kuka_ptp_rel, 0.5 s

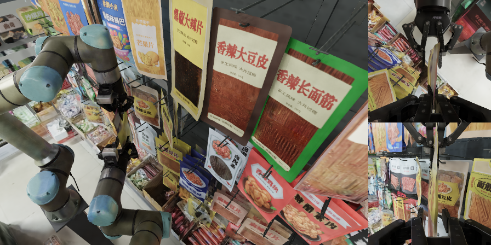R joints 128 -97 139 -211 -82 -182, 309 141 1168, 69 69 -20, 71 -70 1, 35. L joints 47 -107 84 -68 -90 -87, 344 175 1255, 0 0 -100, -71 71 0, 2. Camera 93 -370 1816, 50 45 -73, 67 -74 1

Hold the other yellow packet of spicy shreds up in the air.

R: PTP_REL {A1 -4.56, A2 -4.33, A3 7.73, A4 -5.38, A5 0.56, A6 0.47}
R: GRIP(54.7)
L: PTP_REL {A1 6.65, A2 -1.28, A3 -3.27, A4 4.59, A5 0.05, A6 -3.11}
L: GRIP(0.0)
